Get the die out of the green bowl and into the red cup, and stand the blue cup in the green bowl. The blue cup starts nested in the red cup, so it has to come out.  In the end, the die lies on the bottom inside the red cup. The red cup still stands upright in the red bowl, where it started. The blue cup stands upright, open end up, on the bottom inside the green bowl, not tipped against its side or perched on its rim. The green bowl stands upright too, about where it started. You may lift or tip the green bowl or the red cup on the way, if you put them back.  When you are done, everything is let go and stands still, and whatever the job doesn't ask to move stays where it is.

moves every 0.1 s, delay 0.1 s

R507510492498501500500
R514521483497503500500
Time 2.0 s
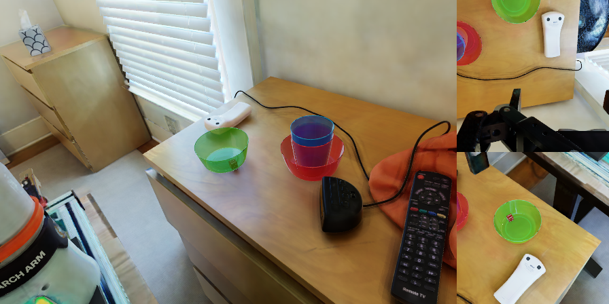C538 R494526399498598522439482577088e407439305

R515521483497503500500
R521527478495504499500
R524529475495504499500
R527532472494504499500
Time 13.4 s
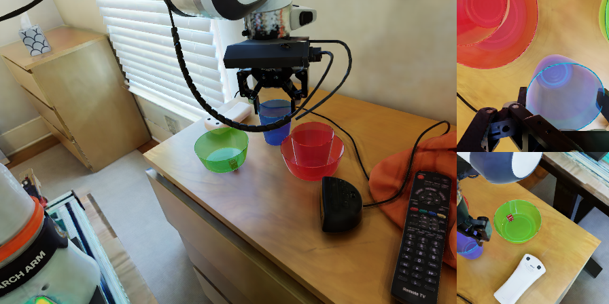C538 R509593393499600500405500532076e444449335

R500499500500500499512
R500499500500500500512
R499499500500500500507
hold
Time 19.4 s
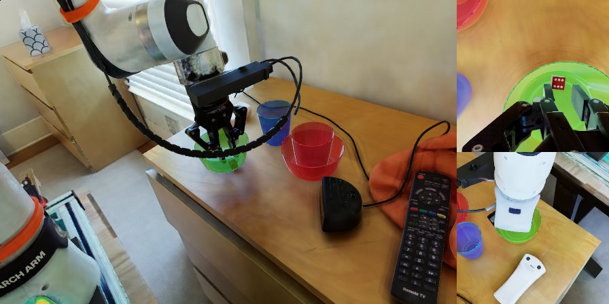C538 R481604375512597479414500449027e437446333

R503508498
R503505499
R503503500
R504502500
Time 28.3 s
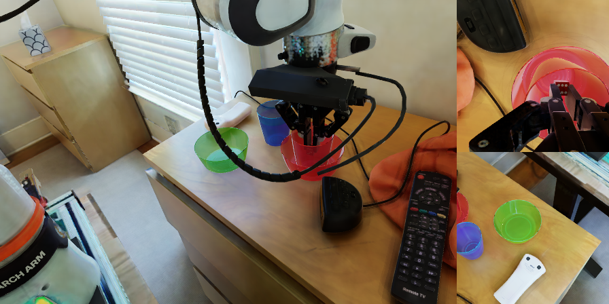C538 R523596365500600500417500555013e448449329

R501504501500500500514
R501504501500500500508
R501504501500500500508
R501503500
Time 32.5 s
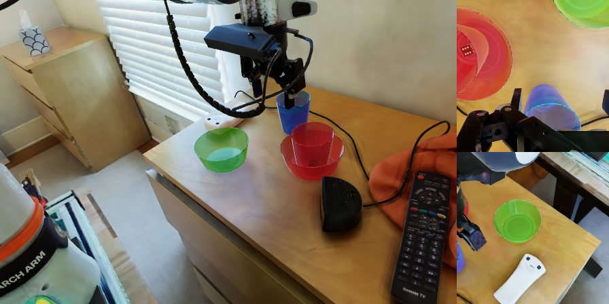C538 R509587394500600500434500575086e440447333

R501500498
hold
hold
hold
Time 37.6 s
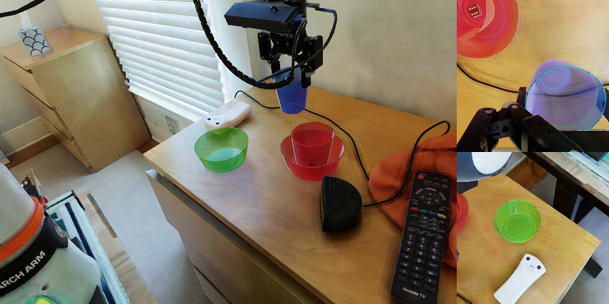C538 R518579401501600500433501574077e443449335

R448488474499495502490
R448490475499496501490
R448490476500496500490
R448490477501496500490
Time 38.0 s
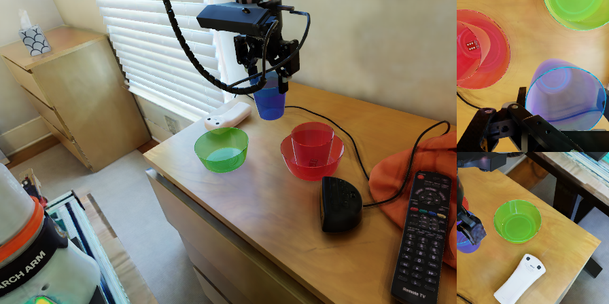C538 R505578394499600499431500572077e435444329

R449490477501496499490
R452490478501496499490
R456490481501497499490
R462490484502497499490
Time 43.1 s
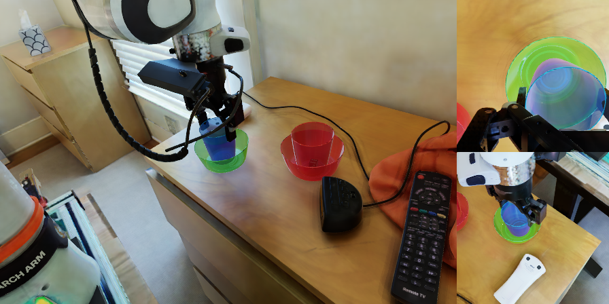C538 R477593381498600498426499567077e427441325

R504501500501499498514
R503501500501499498511
R503501499501499498511
R502501499500499498506
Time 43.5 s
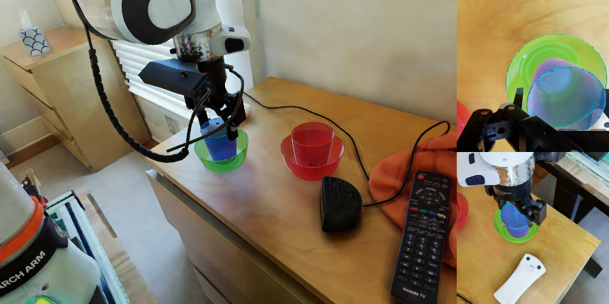C538 R478593382499600499426500567085e427441325

R500501498
R498501497
R498500498
R498500499
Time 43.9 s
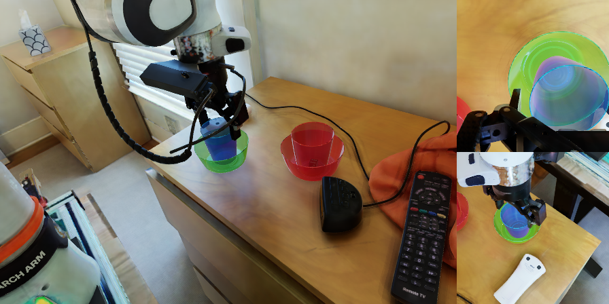C538 R479594382500600499425501566088e428441325

hold
hold
hold
R500491500
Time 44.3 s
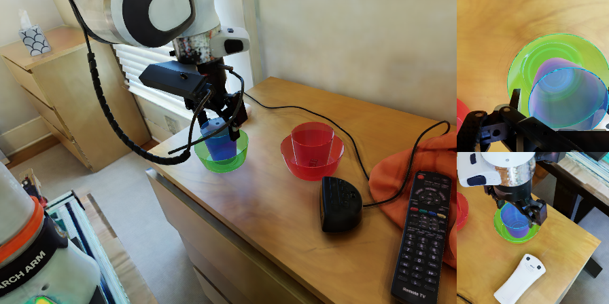C538 R478594382500600499426501567088e427441325

R500484500
R500466500
R499451498
R498446498
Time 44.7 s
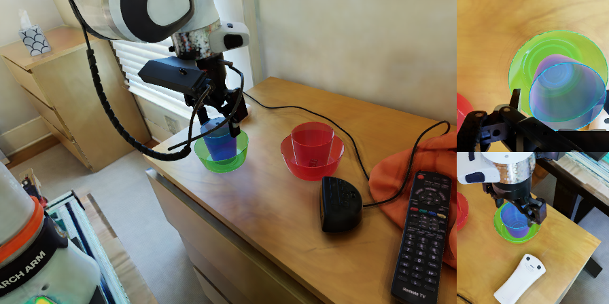C538 R479591382501600500426501567088e425441323

R497447499
R496462499
R495477499
R495489500
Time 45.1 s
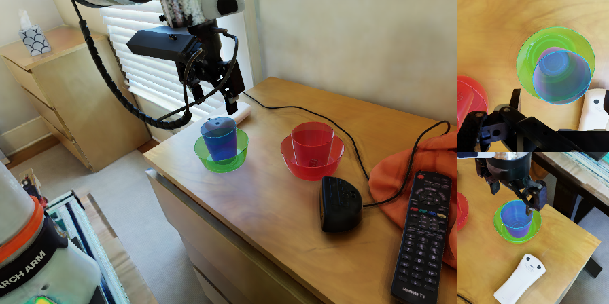C538 R480578382503600500426502567088e416439314

R494496500500500503500
R495498501500500503500
R497498502
R498497503
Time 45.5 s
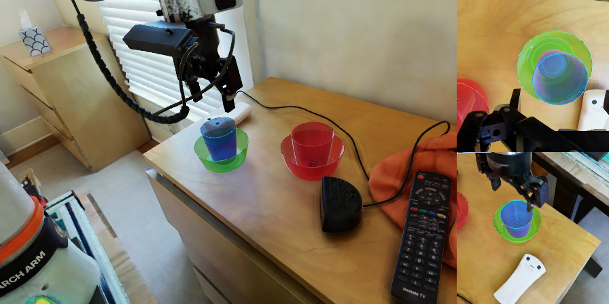C538 R479577381501600499426502568088e415439313

R499497504
R500498503
hold
hold
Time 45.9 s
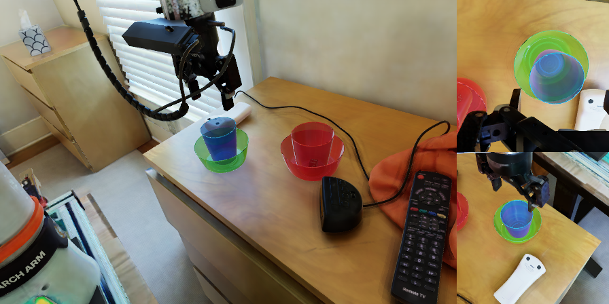C538 R478576382500600499426501567088e415439313

hold
hold
hold
hold
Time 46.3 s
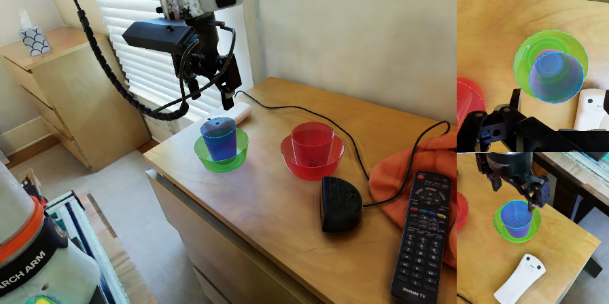C538 R478576382500600499426501567088e415439312

hold
hold
hold
hold
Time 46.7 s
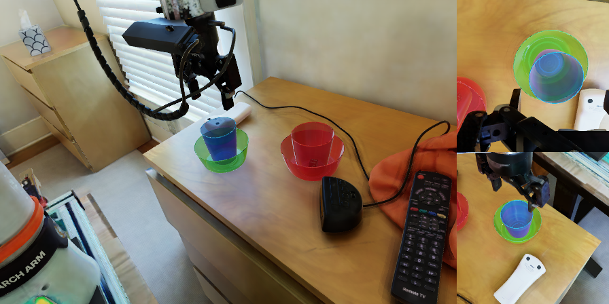C538 R478576382500600499426501567088e415439312

hold
hold
hold
hold
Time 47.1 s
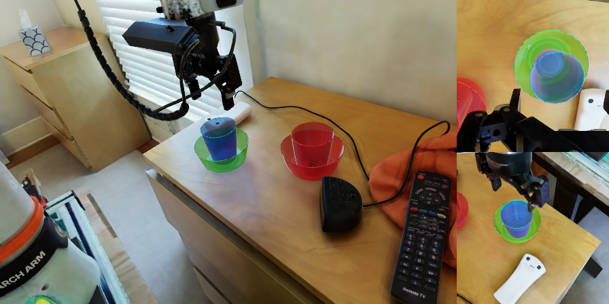C538 R478576382500600499426500567088e415439312

done
